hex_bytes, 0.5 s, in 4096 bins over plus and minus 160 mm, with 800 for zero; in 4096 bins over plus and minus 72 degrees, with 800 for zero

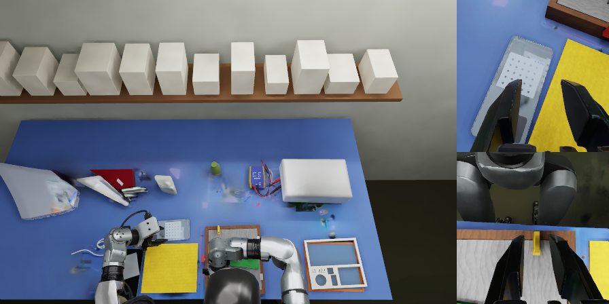R -36 1036 47, 2 82 -58, -100 -1 -4, 23. L -231 1019 215, 66 72 22, 37 -7 -93, 37. Camera 1095, -1 89 46, 100 1 0

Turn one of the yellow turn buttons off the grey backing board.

7A38008AB7FF7FF803B818018058067FF7FC7FA8F2
